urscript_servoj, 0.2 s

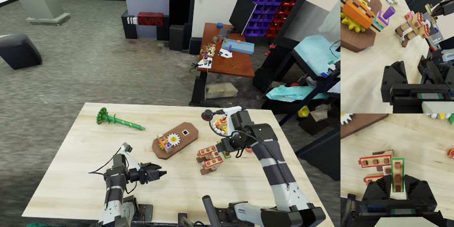R joints 10 79 87 -83 -1 -7, 265 -199 200, 25 7 -97, 28 -96 1, 31. L joints 19 56 26 -56 75 37, 176 116 135, 34 -90 -26, -53 -41 74, 57. Camera -58 76 865, 63 1 -78, 4 -100 2
servoj([0.1705, 1.3816, 1.5184, -1.4465, -0.0223, -0.1164]) # right
rq_move(170) # right
servoj([0.3362, 0.9770, 0.4462, -0.9787, 1.3037, 0.6426]) # left
rq_move(99) # left

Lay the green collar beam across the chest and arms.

servoj([0.2870, 1.3995, 1.5734, -1.4610, -0.0115, -0.0663]) # right
rq_move(255) # right
rq_move(97) # left
